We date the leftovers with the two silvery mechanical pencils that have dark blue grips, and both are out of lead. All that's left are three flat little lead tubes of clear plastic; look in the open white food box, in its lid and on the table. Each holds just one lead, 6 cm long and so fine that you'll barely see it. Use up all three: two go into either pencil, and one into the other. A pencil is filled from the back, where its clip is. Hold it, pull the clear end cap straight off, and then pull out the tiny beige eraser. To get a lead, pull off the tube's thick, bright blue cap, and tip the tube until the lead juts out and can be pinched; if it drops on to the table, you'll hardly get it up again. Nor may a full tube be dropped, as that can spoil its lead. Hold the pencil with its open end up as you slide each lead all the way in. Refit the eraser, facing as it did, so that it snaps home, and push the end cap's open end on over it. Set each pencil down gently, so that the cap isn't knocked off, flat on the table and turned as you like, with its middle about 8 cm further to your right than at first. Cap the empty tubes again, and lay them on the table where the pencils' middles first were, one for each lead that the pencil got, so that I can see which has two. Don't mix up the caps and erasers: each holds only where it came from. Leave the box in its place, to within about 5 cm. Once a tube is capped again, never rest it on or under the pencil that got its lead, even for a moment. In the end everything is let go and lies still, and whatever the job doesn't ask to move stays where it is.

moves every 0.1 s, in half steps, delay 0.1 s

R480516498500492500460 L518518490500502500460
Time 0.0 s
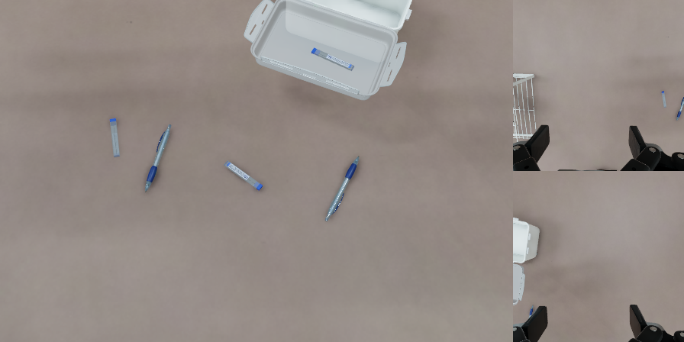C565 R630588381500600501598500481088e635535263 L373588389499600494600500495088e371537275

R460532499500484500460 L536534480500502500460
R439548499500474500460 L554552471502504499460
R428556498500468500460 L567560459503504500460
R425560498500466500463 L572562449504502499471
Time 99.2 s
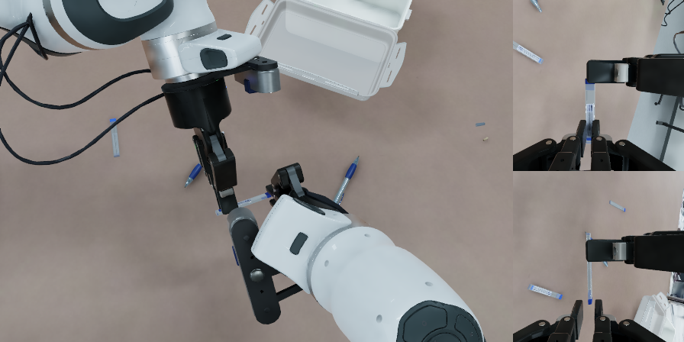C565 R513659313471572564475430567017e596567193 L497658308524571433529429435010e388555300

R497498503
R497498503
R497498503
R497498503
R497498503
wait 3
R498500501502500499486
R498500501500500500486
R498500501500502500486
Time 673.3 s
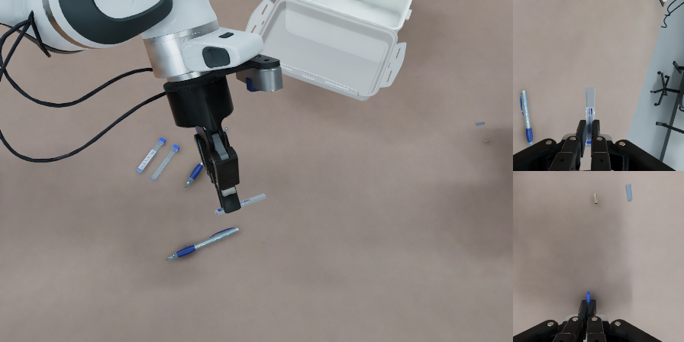C565 R638698355500600499495501600004e624543283 L498658308525571434529429436010e385557303

hold
hold
R500498500500500500514
R500498500500500500511
R500470500500500500521
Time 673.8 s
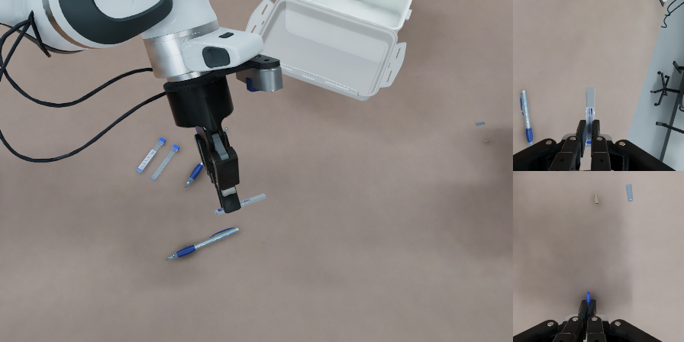C565 R638698355500600499495501600009e624543282 L498658308525571434529429436010e385557303

R497444500502500499510
R465418493507496496514
R431400483513494497506
R402408470517492499505
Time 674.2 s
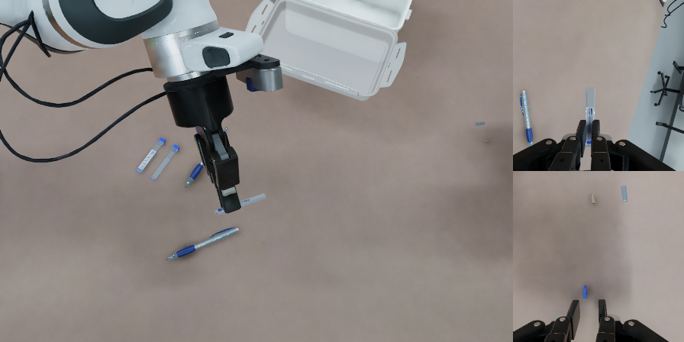C565 R638693357503600500494500600027e625541279 L498658308525571434529429436010e385557303

R389426455517492499500
R394444448517492499500
R424464457516494500500
R425468464517494499500
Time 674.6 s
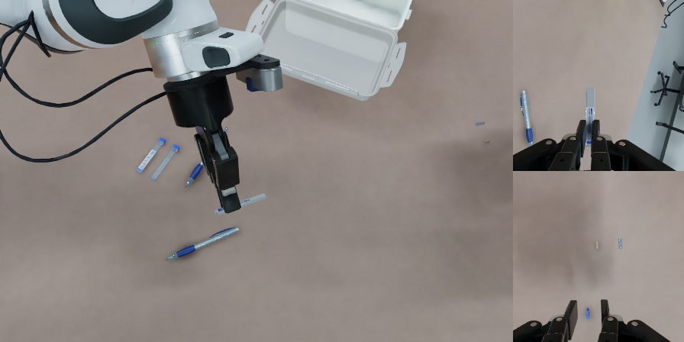C565 R624683354505600507489494599029e630536267 L498658308525571434529429436010e385557303

R423468468517492499500
R410464468519490497500
R422468472516492500500
R419466469517492499500
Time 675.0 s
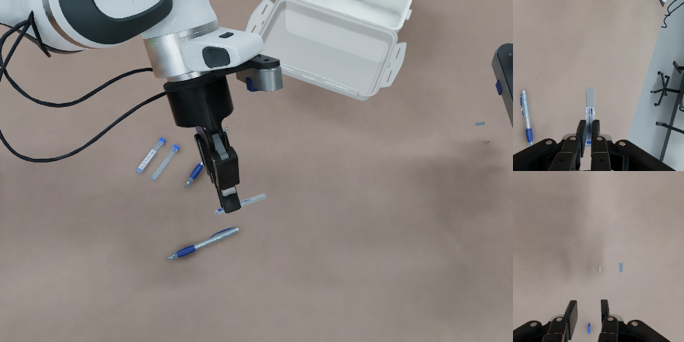C565 R613680351508599513485488598029e633535262 L498658308525571434529429436010e385557303

R419464469517492499500
R409460467520492499500
R426466468516492500500
R426464465516492500500
